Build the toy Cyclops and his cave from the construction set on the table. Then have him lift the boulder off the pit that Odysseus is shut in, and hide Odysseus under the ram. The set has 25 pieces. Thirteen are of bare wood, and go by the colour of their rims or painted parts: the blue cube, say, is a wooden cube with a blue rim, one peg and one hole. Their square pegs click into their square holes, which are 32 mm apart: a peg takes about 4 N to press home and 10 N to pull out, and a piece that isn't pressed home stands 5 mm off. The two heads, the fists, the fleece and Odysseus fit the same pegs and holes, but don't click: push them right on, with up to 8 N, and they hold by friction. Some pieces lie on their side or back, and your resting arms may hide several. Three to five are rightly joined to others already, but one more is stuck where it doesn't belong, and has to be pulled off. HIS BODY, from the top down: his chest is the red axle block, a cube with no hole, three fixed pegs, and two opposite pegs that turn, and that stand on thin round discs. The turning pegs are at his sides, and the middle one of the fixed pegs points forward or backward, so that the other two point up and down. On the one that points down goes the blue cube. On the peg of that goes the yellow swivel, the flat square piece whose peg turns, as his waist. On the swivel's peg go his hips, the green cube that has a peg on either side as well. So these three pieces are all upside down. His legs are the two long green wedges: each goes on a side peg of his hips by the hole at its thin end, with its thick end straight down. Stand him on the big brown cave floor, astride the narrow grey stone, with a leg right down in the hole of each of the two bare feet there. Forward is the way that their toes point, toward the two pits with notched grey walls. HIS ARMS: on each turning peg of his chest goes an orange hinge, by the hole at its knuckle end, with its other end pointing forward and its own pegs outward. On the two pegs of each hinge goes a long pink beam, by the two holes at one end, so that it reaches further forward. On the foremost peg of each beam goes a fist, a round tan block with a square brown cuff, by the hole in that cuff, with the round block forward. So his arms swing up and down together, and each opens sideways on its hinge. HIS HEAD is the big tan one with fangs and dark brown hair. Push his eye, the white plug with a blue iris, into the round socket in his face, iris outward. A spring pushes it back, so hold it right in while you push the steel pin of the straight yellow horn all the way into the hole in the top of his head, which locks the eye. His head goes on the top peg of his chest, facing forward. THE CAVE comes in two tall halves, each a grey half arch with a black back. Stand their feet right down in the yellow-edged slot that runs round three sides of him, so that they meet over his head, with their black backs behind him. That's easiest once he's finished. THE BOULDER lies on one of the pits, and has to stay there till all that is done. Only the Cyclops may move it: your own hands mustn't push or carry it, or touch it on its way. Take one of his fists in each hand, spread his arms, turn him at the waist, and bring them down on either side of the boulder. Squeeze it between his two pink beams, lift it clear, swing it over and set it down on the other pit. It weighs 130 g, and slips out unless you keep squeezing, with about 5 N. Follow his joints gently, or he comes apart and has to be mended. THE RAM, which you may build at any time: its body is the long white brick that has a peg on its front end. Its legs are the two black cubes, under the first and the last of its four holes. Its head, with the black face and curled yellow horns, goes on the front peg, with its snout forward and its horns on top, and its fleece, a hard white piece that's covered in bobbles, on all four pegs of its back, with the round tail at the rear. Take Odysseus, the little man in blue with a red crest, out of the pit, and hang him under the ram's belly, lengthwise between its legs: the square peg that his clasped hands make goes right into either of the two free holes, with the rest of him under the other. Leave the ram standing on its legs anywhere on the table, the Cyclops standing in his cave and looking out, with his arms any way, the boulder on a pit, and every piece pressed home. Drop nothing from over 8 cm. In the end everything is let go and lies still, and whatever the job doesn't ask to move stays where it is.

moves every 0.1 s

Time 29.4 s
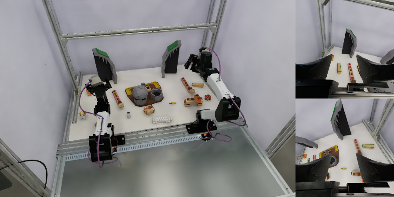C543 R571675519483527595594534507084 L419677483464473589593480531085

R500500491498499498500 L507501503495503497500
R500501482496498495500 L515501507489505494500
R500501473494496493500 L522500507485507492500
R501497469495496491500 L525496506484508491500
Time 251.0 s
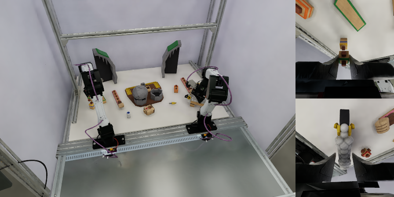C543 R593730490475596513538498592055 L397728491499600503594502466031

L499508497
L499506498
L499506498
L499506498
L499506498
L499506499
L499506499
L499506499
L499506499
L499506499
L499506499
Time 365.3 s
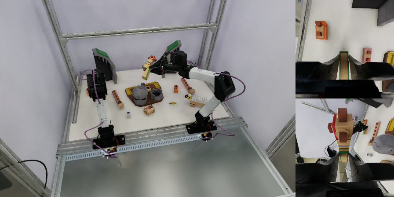C543 R502664496404506527512596524031 L408735520474574563590495544031

R517506489493499502490 L540470491500507484490
R516510489492499501490 L544476487498508482490
R516509489492500501490 L549477486497509481490
R516510489492500501490 L549475489498509481490
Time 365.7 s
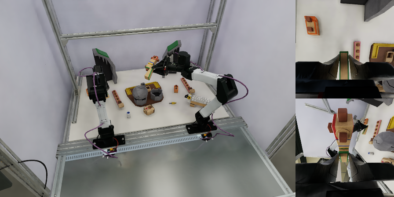C543 R506663494404504527511597522031 L415730518486577562591484539031

R517509488492500501490 L551469489500509481490
R517509489492499502490 L552467488500509480490
R516511490491499501490 L550469488500509480490
R516512490491499501490 L551468488499510479490
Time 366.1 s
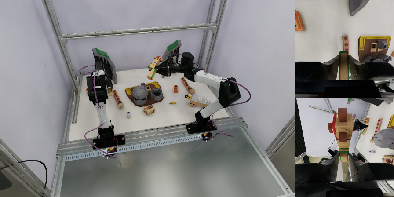C543 R511662492404502528508598520031 L428722516506578562590469532031

R516511489491499501490 L553468487499510479490
R515512489491499501490 L550470486499509480490
R515512489491500501490 L552468484499510479490
R515513490491500501490 L553466484499510479490
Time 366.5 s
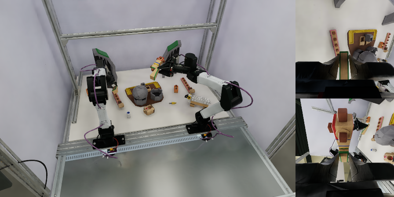C543 R515661490404501528506598518031 L438716514521577560586457526031

R514513491490500500490 L550467485499510480490
R515513491490499500490 L552465485499510479490
R515513490490499500490 L553464483499510478490
R514515491490499500490 L550466484499510479490
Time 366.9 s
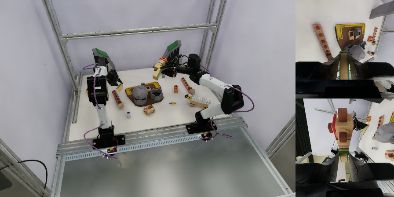C543 R520660487404499529504599515031 L450709512539572557579442520031

R514516490490499500490 L551464483499510479490
R513515490490499501490 L552462483499511478490
R512516491490499500490 L549463483499510479490
R512516492490499500490 L550461482499510478490
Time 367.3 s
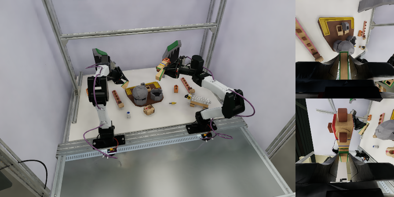C543 R524660485404498529502599513031 L462702510555565553570430515031

R513515492490499500490 L550460481499511478490
R512516493489499500490 L547461482499510479490
R511517492489499500490 L548458483500511478490
R510516492489499501490 L549457484501511477490
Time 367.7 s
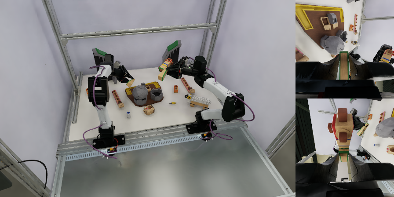C543 R527659483405497530500599510031 L473696507568557546558420513031

R509517493489499500490 L546457485502510479490
R509517494489499500490 L547456484502511478490
R509516494489499500490 L547456483501511478490
R508517495489499500490 L542460483501511479490
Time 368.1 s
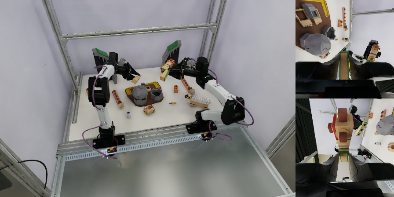C543 R530659482405496530499600508031 L485687506580544542545411508031

R508518496489499500490 L542462481500512479490
R507517496489499500490 L543462480499512479490
R505518498490500500490 L535469480499510482490
R504517498490500500490 L536468479499511482490
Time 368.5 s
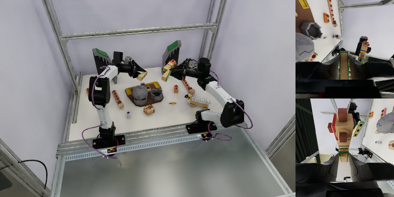C543 R532659480405496531497600506031 L496679504588530536531405506031

R504517498490500500490 L536468479499511481490
R503517500490500500490 L538465479499512481490
R503517501490500500490 L538466478500512481490
R501518502490499500490 L528473481500510486490
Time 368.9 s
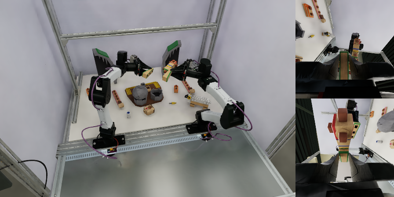C543 R533658479405495531496600505031 L506671501594516529516401503031

R500518502490499500490 L524480483499508488490
R499517502491499500490 L521486484498507490490
R499516502492499500490 L521490484497507491490
R499515502493500500490 L518495486497506493490
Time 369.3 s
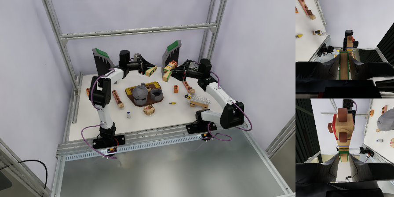C543 R533659479405496531496600502031 L511666499596508525508400502031

R498515503493500499490 L515497488497505495490
R498514503493500499490 L514500488498504496490
R498514503494499500490 L514502488498504497490
R498514504493500500490 L514503488497503498490
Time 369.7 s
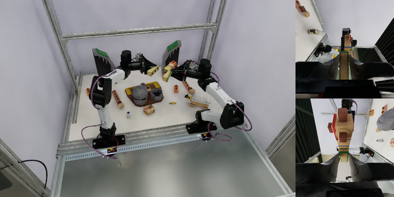C543 R533659480405496531496600502031 L515664497598504522503400502031

R498514504493500500490 L513503489497502498490
R498514503493500500490 L513504490497502498490
R498514504494500499490 L511504492497501498490
R498514504494500499490 L508504493
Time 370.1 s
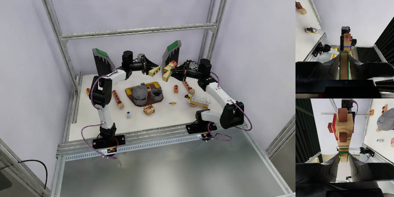C543 R533659480405496531496600501031 L517664495598503520502400502031

R498514504494500499490 L506505495
R498514503494500500490 L505505495
R498513503494500500490 L505505495
R498513503494500500490 L505505495
R498514503494500499490 L505505494
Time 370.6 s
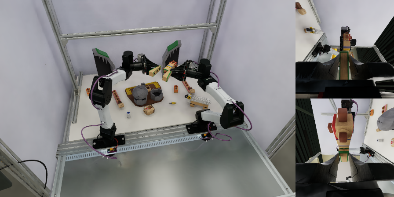C543 R533659480405496531496600501031 L517663495598502521502400503031

R498514503494500499490 L505505494
R498514503494500499490 L504504495
R498514503494500499490 L503502496
R498514503494500499490 L503502496
R499513503494500499490 L503502496
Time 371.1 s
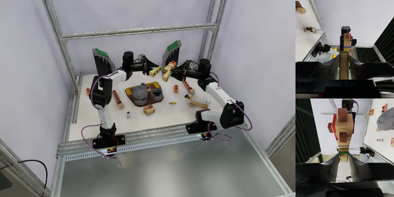C543 R533659480405496530496600501031 L518664495598502521502400504031

R499513503495500499490 L503502496
R499513503495500500490 L502502496
R499513503495500500490 L501500498
R499512503495500500490
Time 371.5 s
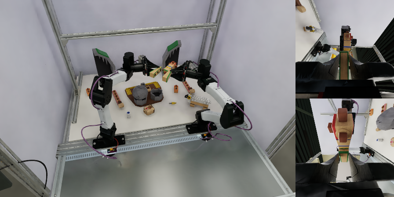C543 R533660480405496530496600500031 L518665494598503520502400505031

R499510503496500500490 L500499498
R499509502496500500490
R499509502496500500490
R499509502496500500490
R499509502496500500490 L500499498
R499509502496500500490 L500499499
R499508502496500500490 L500498498
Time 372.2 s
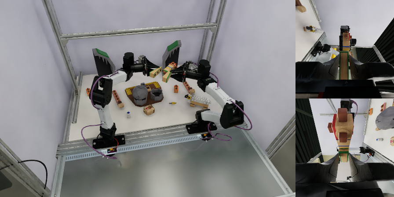C543 R533662480405497530496600497031 L518665494598503520502400505031

R500505502 L500498499
L500498499
L500498499
L500498499
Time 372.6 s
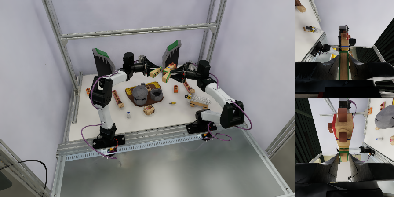C543 R533663481405498530496600496031 L518665494598503520502400505031

L502497497501500501490
L505497495
L505497495
L505497494501498502490
L505496495501497502490
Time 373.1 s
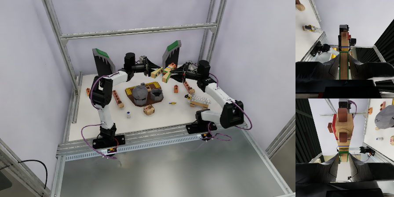C543 R533663481405498530496600496031 L520665493598503520502400506031

L504496495501497502490
L502496496
L499498498
L498499499
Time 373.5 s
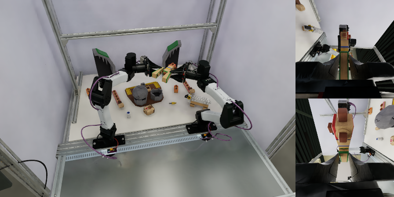C543 R533663481405498530496600496031 L522665493598504522503400506031

L498499498
L498498498
L498498498
L498498498
L498498498
L498498498
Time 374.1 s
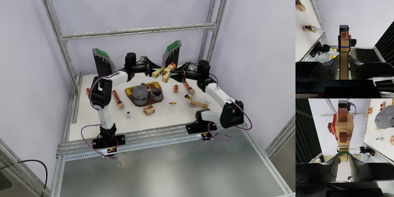C543 R533663481405498530496600496031 L522665493597504522503400506031

L498498498
L499497499
L499498499
hold
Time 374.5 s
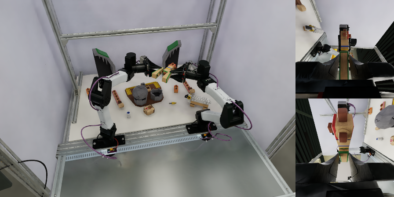C543 R533663481405498530496600496031 L521665492597505522504400505031

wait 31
L499499502
L497498504
L497499504
L499501502
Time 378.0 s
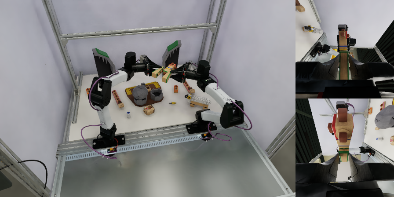C543 R533663481405498530496600495031 L521663492597504522503400504031

L499503502
L498504502
L498504502
L498504502
L499504502
L498504502
L499504502
L499504502
L499504502
L499504502
L499504502
L499504502
L499503501
L500503501
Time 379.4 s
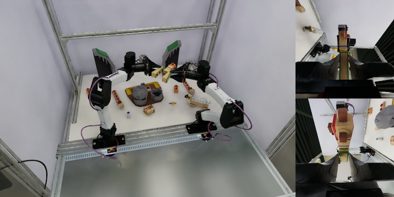C543 R533663481405498530496600495031 L521663492597504522503400504031

L500503501
L501503501
L501503501
L501503501
L501503501
L501503501
L501503501
L501503501
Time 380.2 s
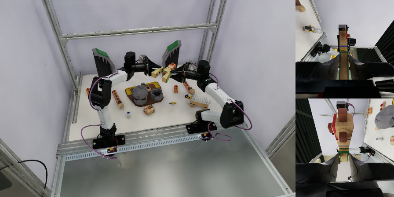C543 R533663481405498530496600495031 L521664492597504522503400504031

L501502501
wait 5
L503500496
L505500494500502500490
L507500492
L507500491500503500490
L509500489500503500490
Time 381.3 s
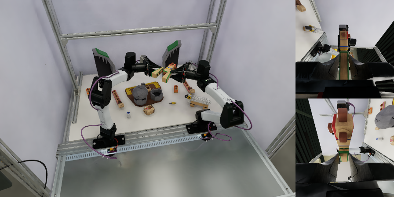C543 R533663481405498530496600495031 L521664492598505522504400505031

L510500488500504500490
L509500489500503500490
L509500490500503500490
L509500490500503500490
L508499490500503500490
L509500490500503500490
L508500490500503500490
L509500490500503500490
L508500490500503500490
L509500490500503500490
L509499490500503500490
L508500490500503500490
L508500490500503500490
L509499490500503500490
L509500490500503500490
L505500493
L502500496500501500490
L500500498
L500499498
L498500500500500500490
L498499501
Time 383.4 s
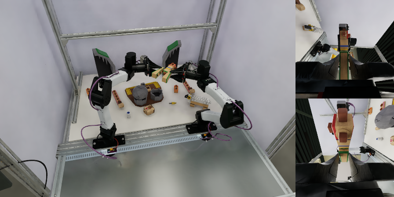C543 R533663481405498530496600495031 L521664492598505521504400505031

L496499503500499500490
L494499505
L494500505
L496500503
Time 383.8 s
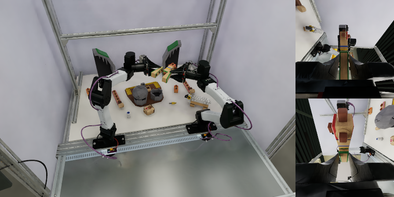C543 R533663481405498530496600495031 L520664493598505522504400505031

L498500501
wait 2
L502501499499500499490
L504501497498500498490
L505502496497500498490
L505502496498500498490
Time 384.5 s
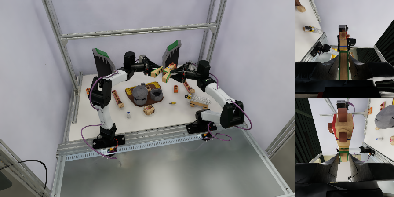C543 R533663481405498530496600495031 L520664493598504521503400504031

L504503497497500498490
L504504497
L504505497
L503506498
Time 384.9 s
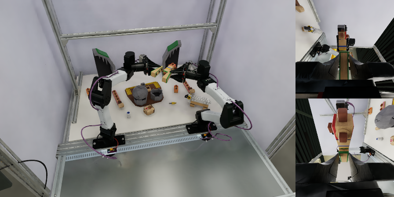C543 R533663481405498530496600495031 L520663493598503522502400504031

L504507497
L503506498
L503504498
L503504498
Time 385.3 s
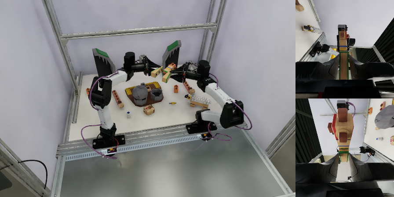C543 R533663481405498530496600495031 L520663493598503521502400505031

L503504498
L503504498
L503504498
L503505498
L502504499
L501502500
hold
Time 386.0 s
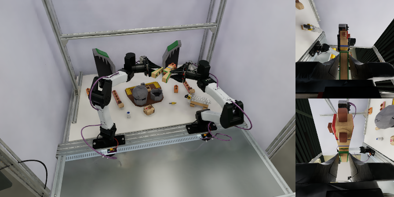C543 R533663481405498530496600495031 L521664492598503521502400507031

hold
hold
hold
hold
hold
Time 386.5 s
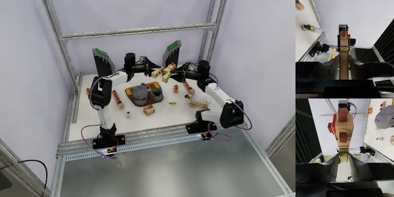C543 R533663481405498530496600495031 L521665492598503522501400507031

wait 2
L503500497
L505500494501501500490
L506499493501502500490
L506498492501503500490
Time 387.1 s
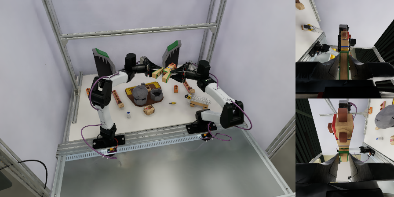C543 R533663480405498530496600495031 L522665492598503522502400507031

L508497489501504500490
L509497487501505500490
L509497487501505500490
L509497487501505500490
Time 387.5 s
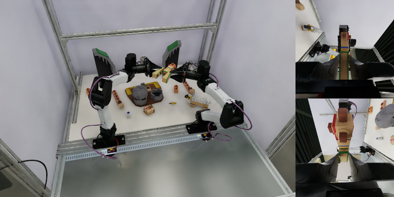C543 R533663480404498529496600496031 L522665492597503523502400507031

L508497487501505500490
L508497487501505500490
R500500502 L508497487501506500490
L508497486501506500490
L508497486501506500490
R500500502 L508497486501506500490
R500500502 L508497486501506500490
R500500502 L508497486501506500490
R500500503 L507497487501506500490
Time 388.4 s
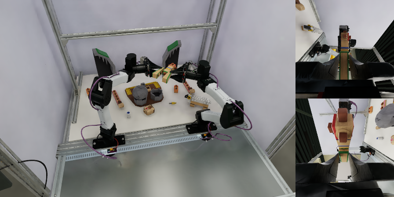C543 R533663480404497529496600496031 L522665492597503523502400507031

R500500503 L507497488501505500490
R500501504 L506497488501505500490
R500500504 L506497488501505500490
R500501504 L506497488501505500490
R500501504 L506498488501505500490
R500501503 L506497488501505500490
R500501504 L506497488501505500490
R500501503 L506497488501505500490
R500501504 L506497488501505500490
R500501503 L506497488501505500490
R500501504 L503497491501504500490
R499501503 L500497494501503500490
R499501504 L498497496
R500501504 L498497496
R500501504 L496497498501502500490
R500500504 L494497500
R500501503 L492497502501501500490
R500501504 L490497504
R500501504 L490497504
R500501504 L491497504
R500501503 L492497504
